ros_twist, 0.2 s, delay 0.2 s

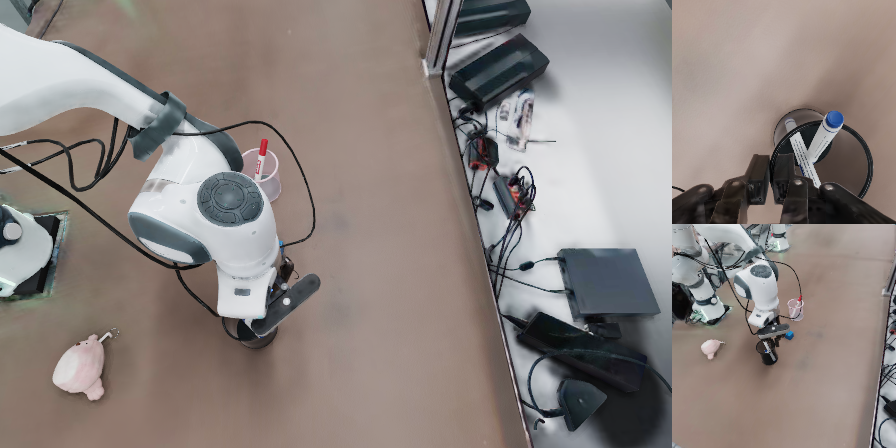R 535 -162 93, -4 -2 -100, -77 -63 4, 3. Camera 648 -402 863, 3 45 -89, 100 -7 0

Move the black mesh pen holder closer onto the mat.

twist: {linear: {x: 0.000, y: 0.000, z: 0.000}, angular: {x: 0.00, y: 0.00, z: 0.00}}
gripper: {position: 0.000}
